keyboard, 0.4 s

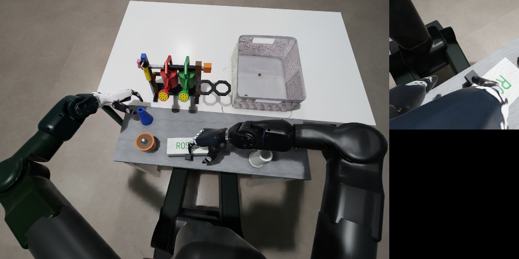R 4 618 133, -38 75 -55, -80 4 60, 54, tips -15 72 175, -16 143 183, -23 96 122, -42 99 120, -60 102 115. L -239 616 342, 47 87 -14, 30 -1 95, 51, tips -4 89 170, -7 156 180, 4 105 117, 24 109 118, 42 111 116. Camera 717, -1 93 36, 100 1 0

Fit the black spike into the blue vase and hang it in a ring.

R> z7 L> d3 f9 s5 z7
